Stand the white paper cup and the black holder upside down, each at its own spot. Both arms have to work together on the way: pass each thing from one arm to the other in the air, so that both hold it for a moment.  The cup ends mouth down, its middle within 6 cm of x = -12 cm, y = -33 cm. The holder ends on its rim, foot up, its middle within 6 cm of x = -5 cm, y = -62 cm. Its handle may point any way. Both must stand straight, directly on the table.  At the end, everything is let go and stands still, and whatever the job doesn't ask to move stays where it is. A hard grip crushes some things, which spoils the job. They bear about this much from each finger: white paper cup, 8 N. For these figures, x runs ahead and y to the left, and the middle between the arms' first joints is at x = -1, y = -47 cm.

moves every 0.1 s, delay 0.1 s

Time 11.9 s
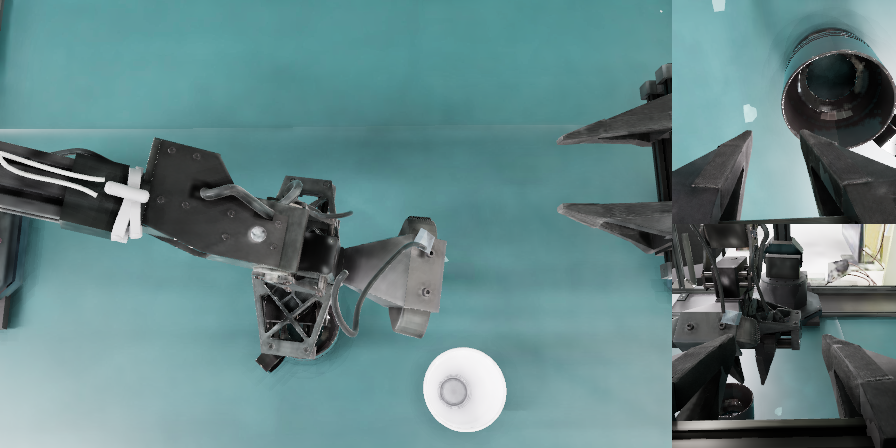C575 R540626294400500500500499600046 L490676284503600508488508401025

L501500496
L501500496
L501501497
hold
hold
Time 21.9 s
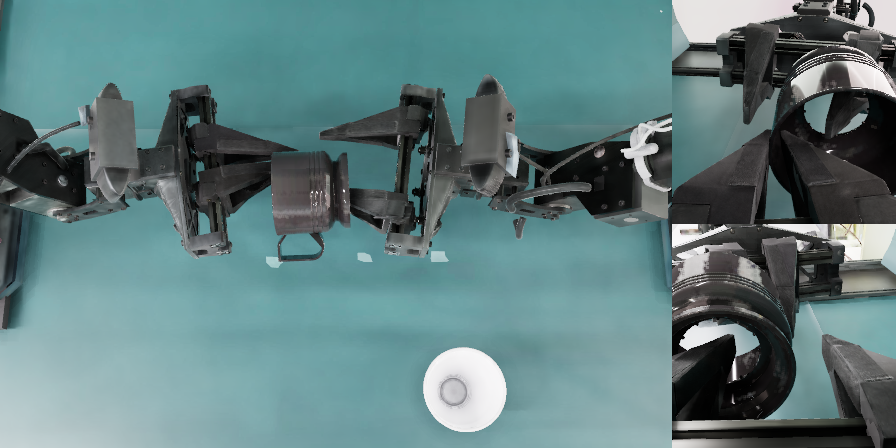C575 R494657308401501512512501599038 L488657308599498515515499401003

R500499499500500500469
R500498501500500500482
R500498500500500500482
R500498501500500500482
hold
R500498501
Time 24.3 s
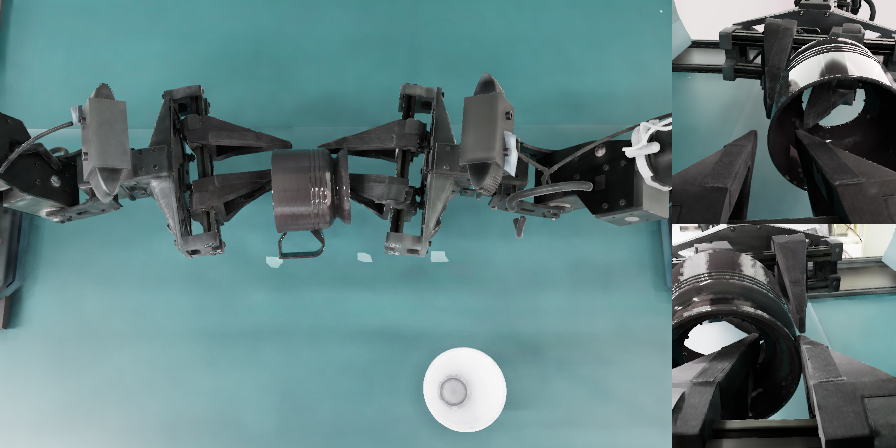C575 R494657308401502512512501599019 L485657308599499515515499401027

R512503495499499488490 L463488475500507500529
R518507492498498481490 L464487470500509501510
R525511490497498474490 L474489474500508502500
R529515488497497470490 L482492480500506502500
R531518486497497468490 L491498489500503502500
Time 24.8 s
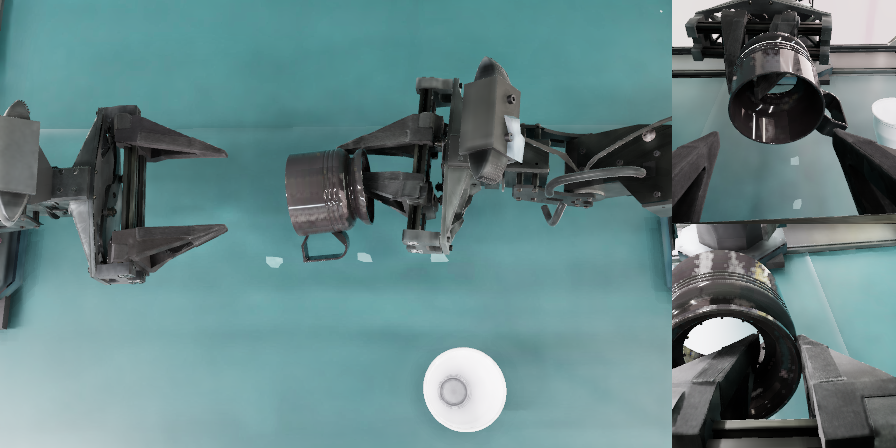C575 R501657307405529511511501599019 L471651297600499503503500400062

R531518486497497468490 L496501495
R529516486498497468490 L498504500
R528516487498498469490 L499503500
R529518487499498469490 L499503500
R529518487500498469490 L499503500
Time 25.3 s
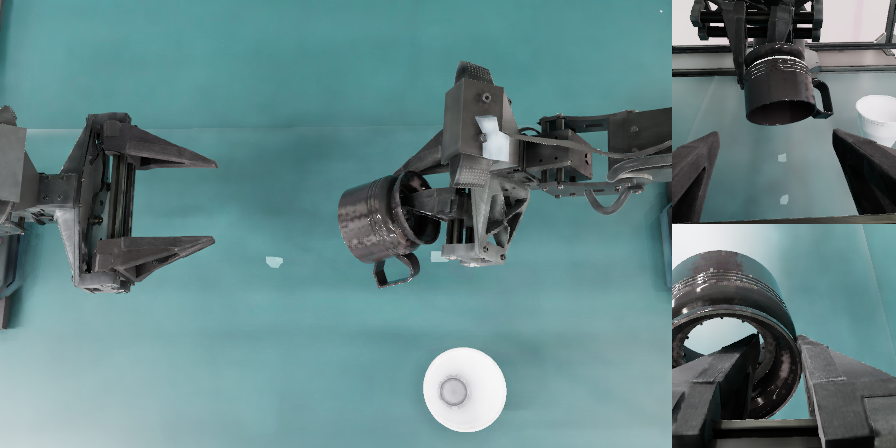C575 R513663303426567507510500600019 L470650296600500502502500400062

R529519487502498469490 L500502501
R529521487502498469490
R529525488504498468490
R529527489505498468490
R528530489506498470490
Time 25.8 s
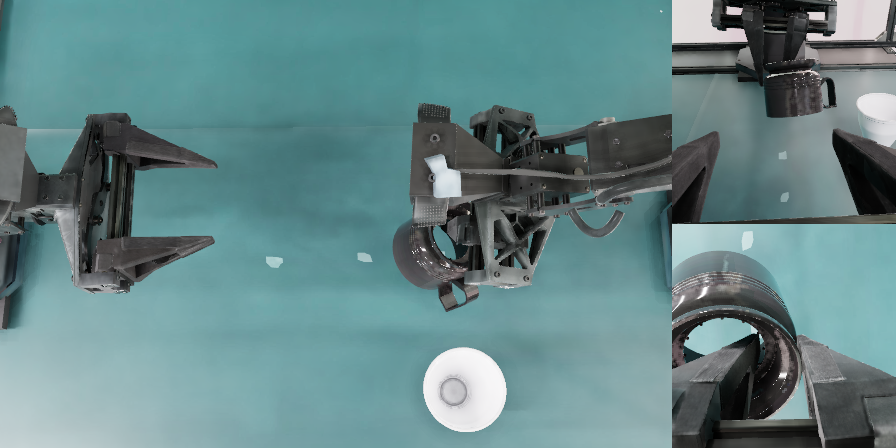C575 R525670298463593508508494600019 L470651296600500502502500400062

R527532490506497472490
R521534493506498478490
R517535495505498482490
R510532496503498489490
R506528498502499494490
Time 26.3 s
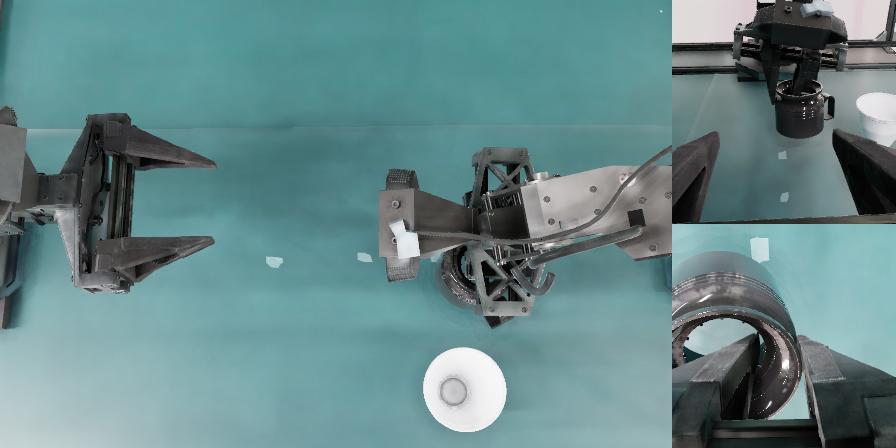C575 R534684295496599515501485599019 L470651296600500502502500400062

R504520499501500497490
R506516499501499497490
R507511499501499496490
R507509499501499496490
R508508499501499496490
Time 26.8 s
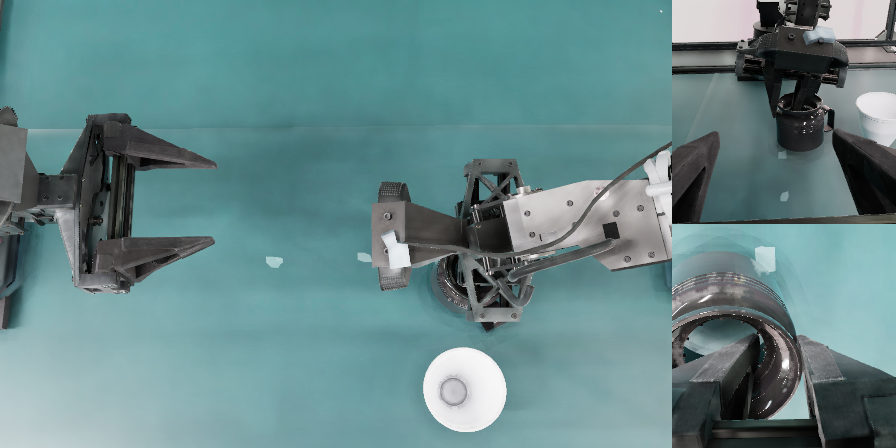C575 R533688295496599515502485599019 L470651296600500502502500400062

R507507499501499497490
R507507499501499497490
R507506499501500497490
R506505499
R504503500
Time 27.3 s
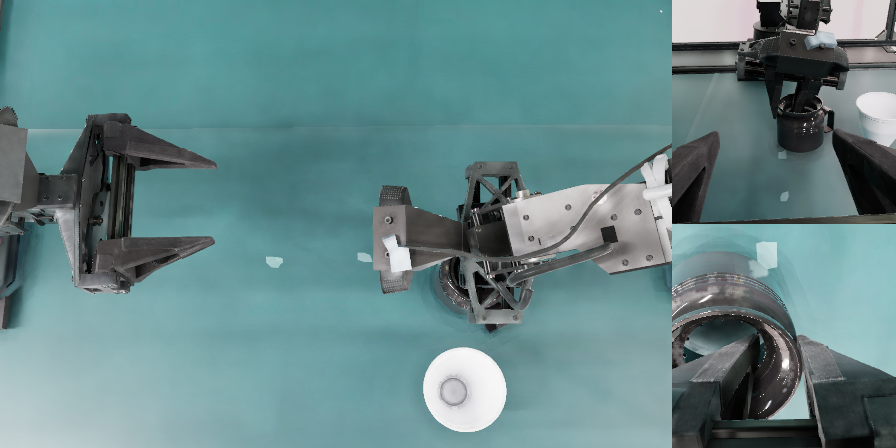C575 R534689294498599516501484599019 L470651296600500502502500400062

R503502500
hold
hold
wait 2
R500500500500499500514
R499500501500499500513
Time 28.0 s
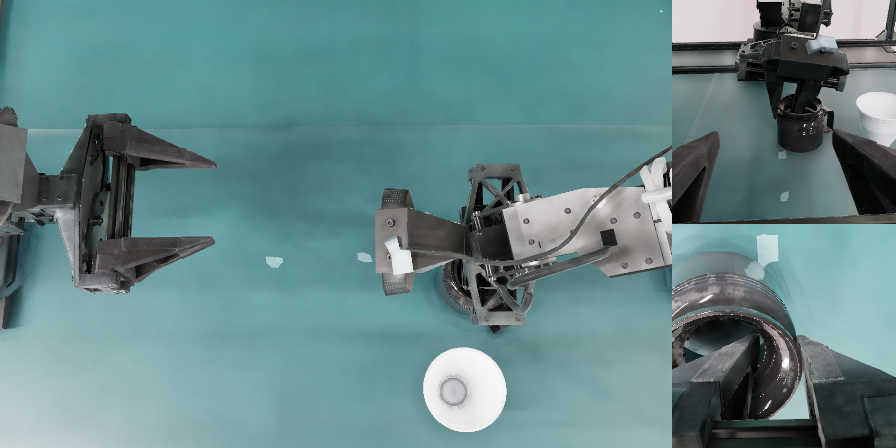C575 R535689294499599516501484599019 L470651296600500502502500400062

R500500500500500500511
R500500500
hold
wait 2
R500493500
R500486500
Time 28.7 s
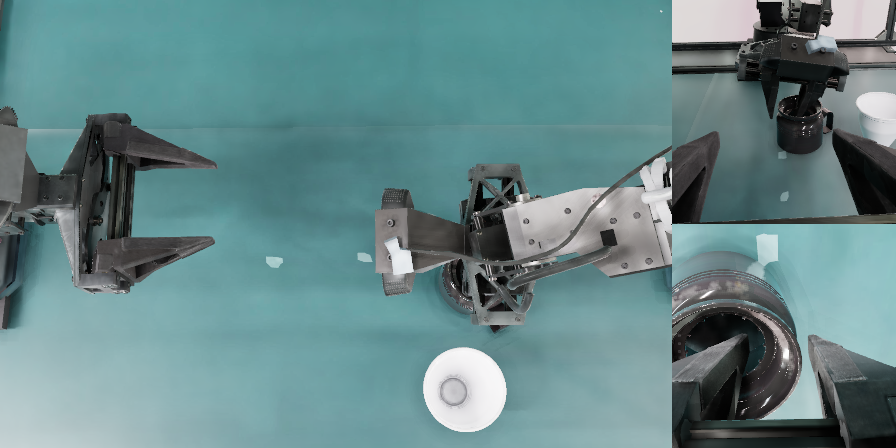C575 R535689294499599516501484599031 L470651296600500502502500400062

R497470498499499500500
R493456495498498502500
R488452483493496502495
R484455472490493501495
R478470455484487500500
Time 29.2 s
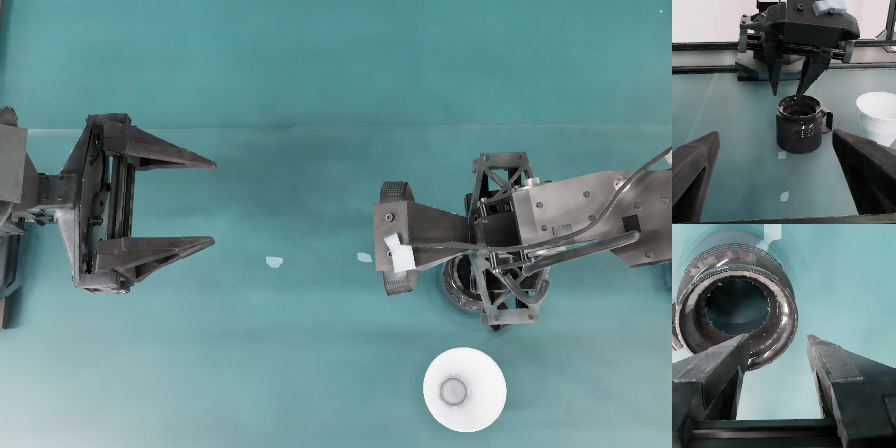C575 R534677292501599512497488599028 L470651296600500502502500400062

R475481442480484499500
R476493443481485499500
R477499448483486499500
R483502464487490499500
R487501476491494500500
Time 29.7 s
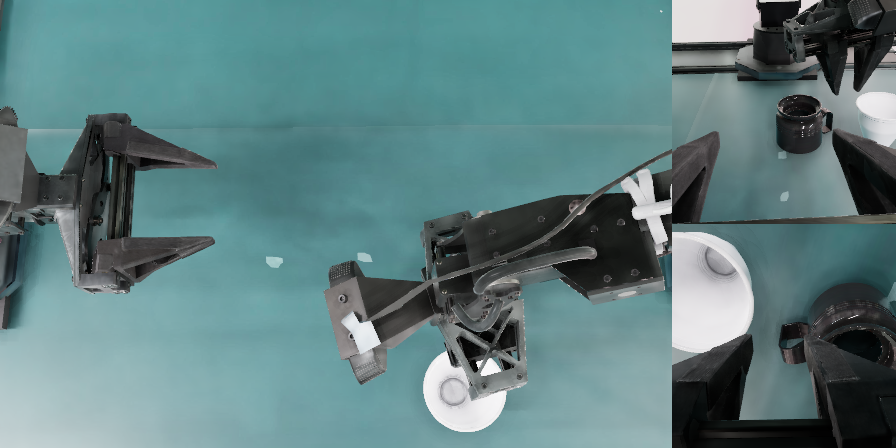C575 R525674269506599486473515595026 L470651296600500502502500400062

R491498487495498501500
R494496494
R495495496
R495495497
R494494497
R495495497
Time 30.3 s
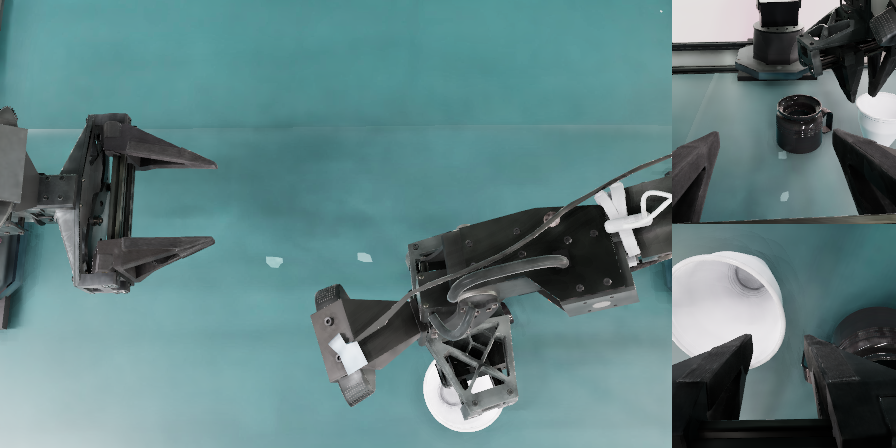C575 R524675267506598483472518594026 L470651296600500502502500400062

R496496497
R498498499
R499498499
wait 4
R501503500
R503507501
R503514500
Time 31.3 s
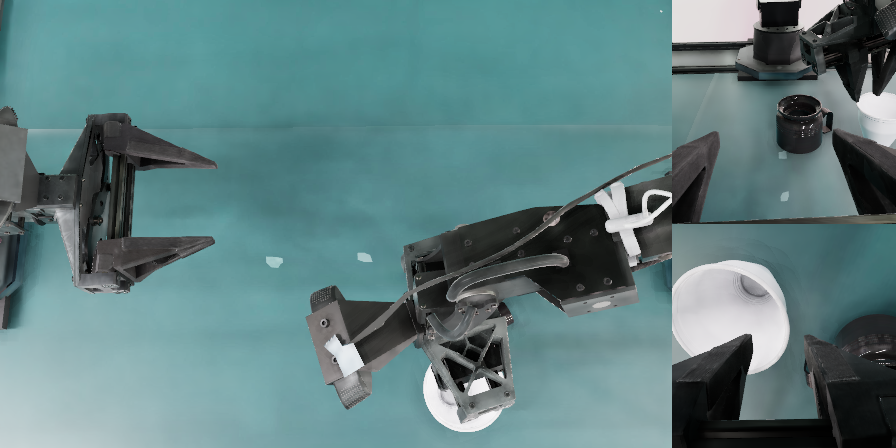C575 R523674266504598482471519594026 L470651296600500502502500400062

R505519501
R506518501
R505517501
R505516500
R505515500
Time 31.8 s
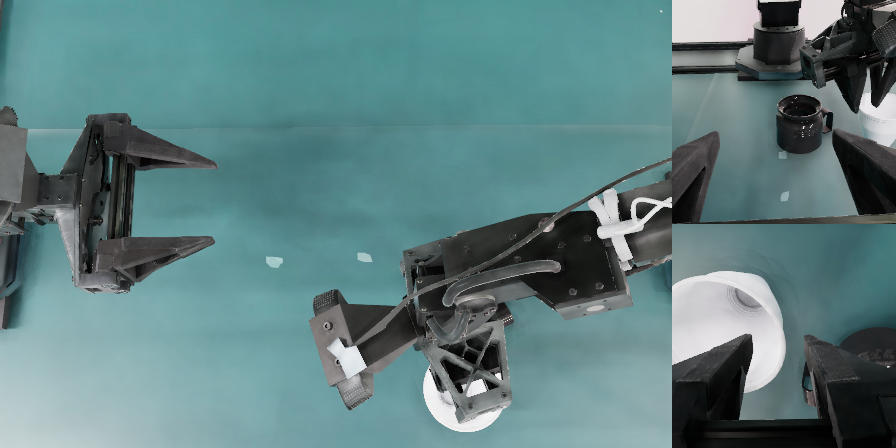C575 R523679266503598482471519594026 L470651296600500502502500400062

R506515500
R505513501
R505513501
R504513501
R505511501
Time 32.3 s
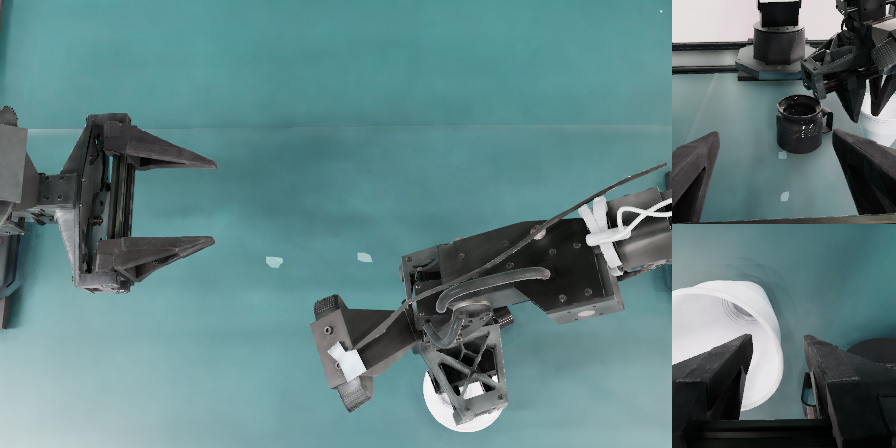C575 R523683266503598482471519594026 L470651296600500502502500400062

R505508502
R505506501
R505506501
R505505501
R505505501500500498479
R504504501500500499479
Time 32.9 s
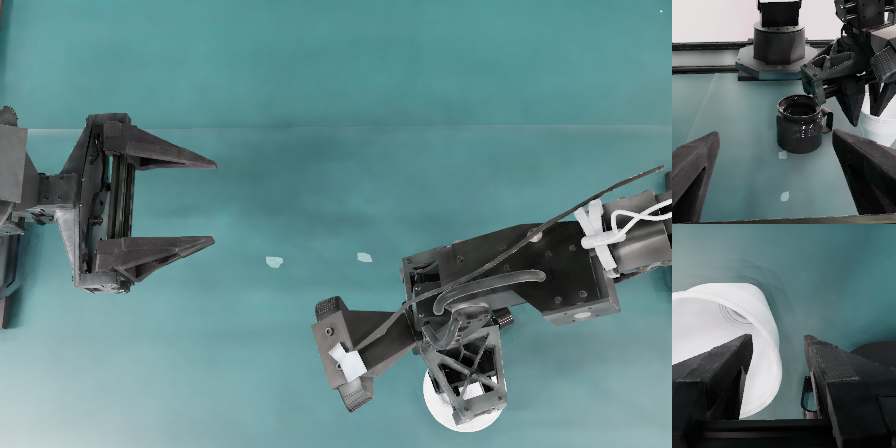C575 R524684266504598482471519594015 L470651296600500502502500400062

R503503501500500499491
R501501501
hold
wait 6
R499500500500500500514
R499500500500500500514
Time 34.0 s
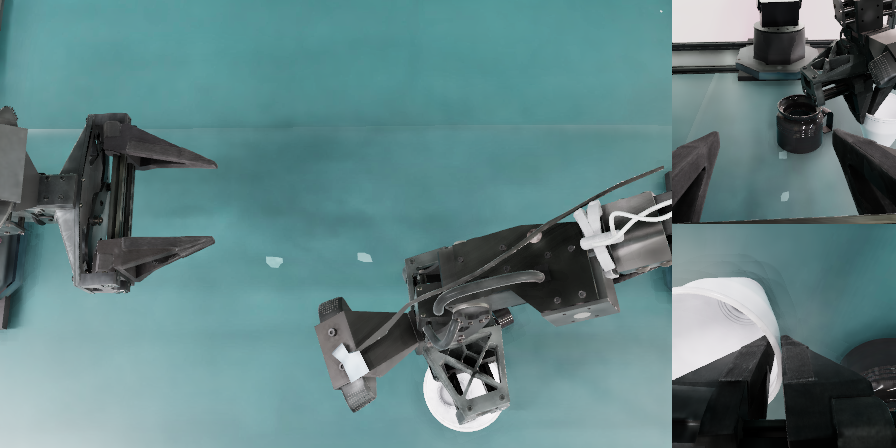C575 R525685266505598482471519594005 L470651296600500502502500400062

R499500500500500501508
hold
hold
hold
R501499500500501500490
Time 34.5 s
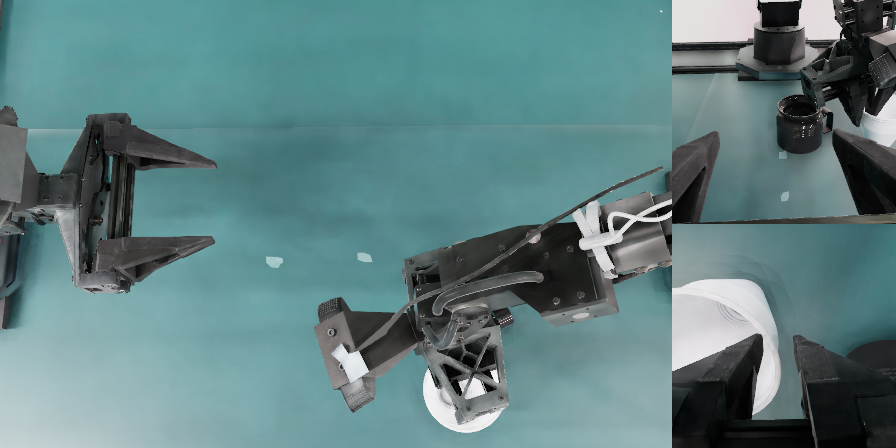C575 R524685266505598482471519594015 L470651296600500502502500400062

R501499500500500500490
hold
hold
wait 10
R499496501
R499491500
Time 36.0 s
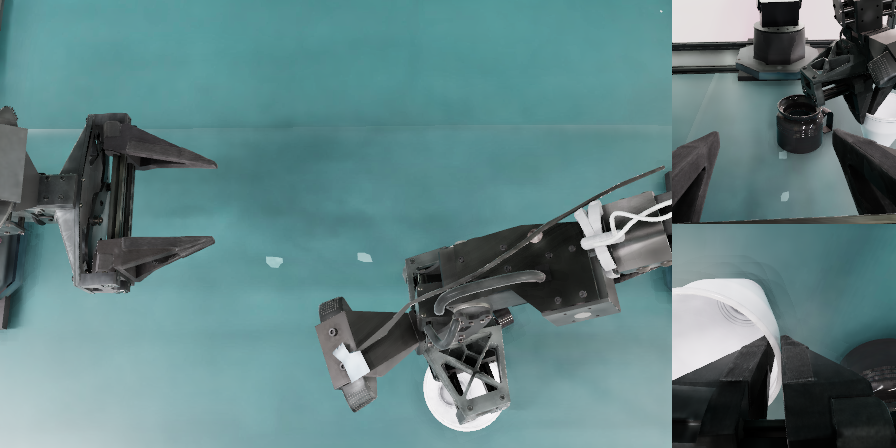C575 R525685266505598482471519594001 L470651296600500502502500400062

R497480502501502505500
R494472505501503509500
R491467509501504517500
R490469513502506522500
R488472516502508526500
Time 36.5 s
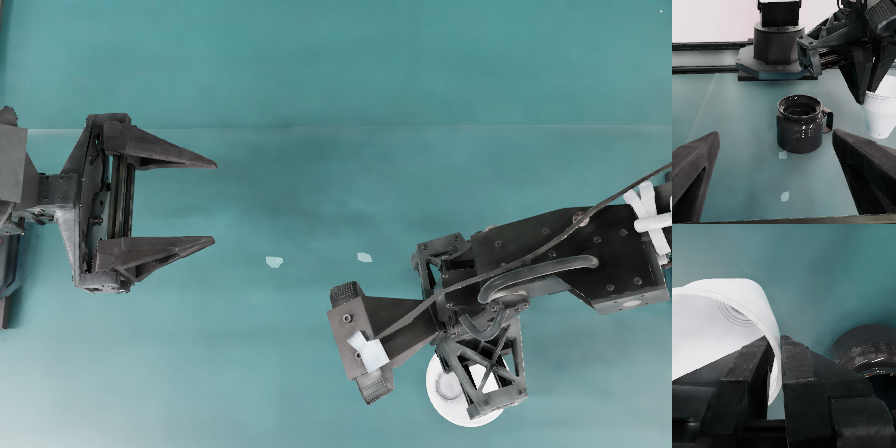C575 R523674268488598483472513595001 L470651296600500502502500400062

R487475519501509529500
R486478520501509530500
R486479521500509531500
R486483521499508531500
R486484521498507531500
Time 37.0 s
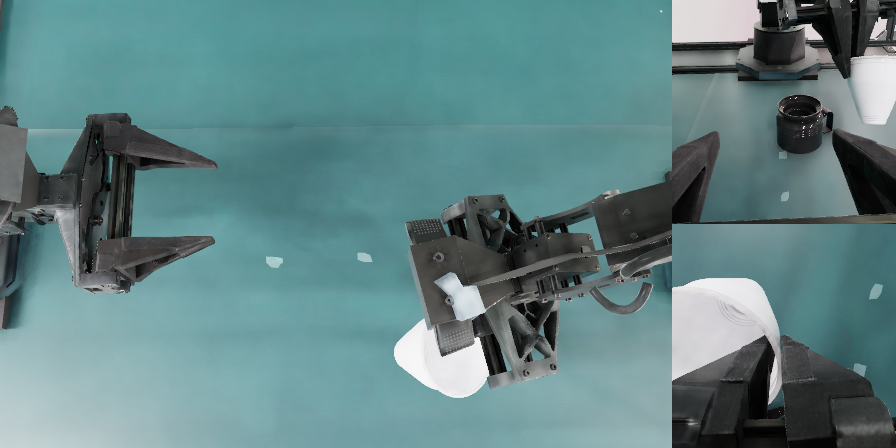C575 R520664275448584487479502598001 L470651296600500502502500400062

R486486521497507531500
R486487520497507531500
R486489520496506531500 L503501497500501499500
R487490520496505531500 L506503494500502499500
R488494520496504531500 L515506488500505499500
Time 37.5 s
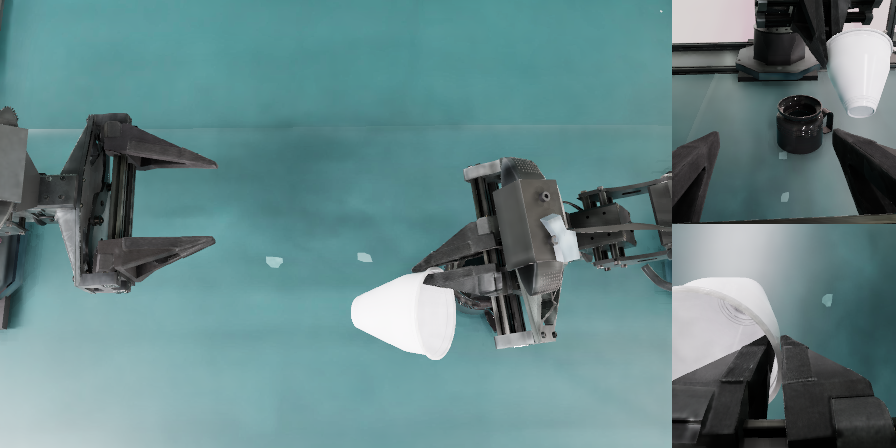C575 R514656284411544491489498599001 L471652296600500502502500400062

R488498520496504531500 L522507482500507499500
R489500518496504528500 L526508478499509498500
R491502516496503524500 L526509476499509498500
R494504512497502517500 L520506481500507498500
R496506509498501511500 L514504485500506499500
